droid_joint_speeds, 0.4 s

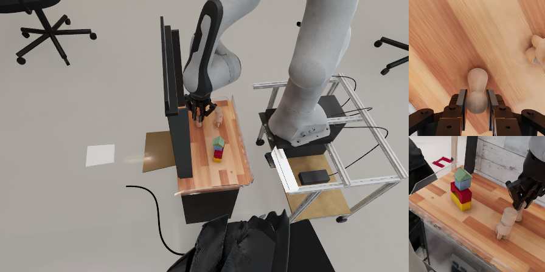R joints -42 11 31 -164 47 175 18, 329 -83 57, 9 14 -99, -85 52 -1, 18. Camera 396 537 819, -8 -57 -82, -99 14 1

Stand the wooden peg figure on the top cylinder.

[0.03, 0.00, -0.03, 0.00, -0.04, 0.00, 0.05, 1.00]
